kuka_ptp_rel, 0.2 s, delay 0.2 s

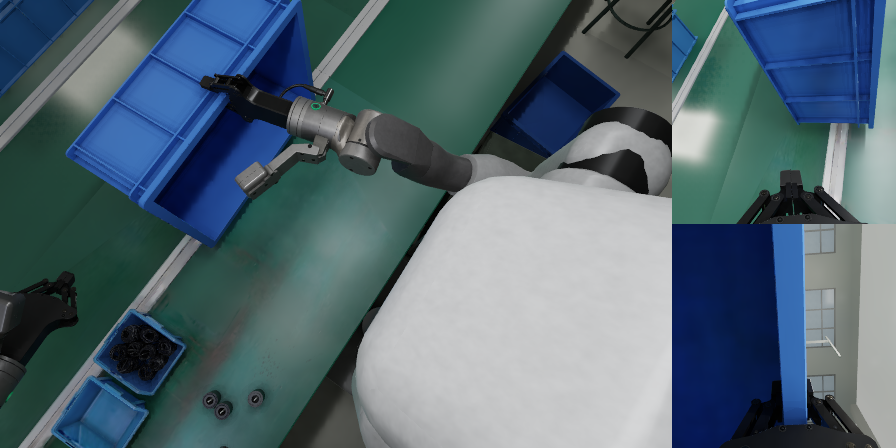R joints -6 15 -18 -127 -81 14 28, 494 -116 348, 98 22 -4, 5 -1 100, 16. L joints -45 64 42 -85 -34 10 -61, 513 240 284, 38 -74 -56, -92 -29 -25, 0. Camera 147 50 889, 12 -18 -98, -82 -57 0

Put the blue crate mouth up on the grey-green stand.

R: PTP_REL {A1 -3.48, A2 2.80, A3 5.23, A4 -0.18, A5 4.64, A6 -4.33, A7 -4.12}
R: GRIP(0.0)
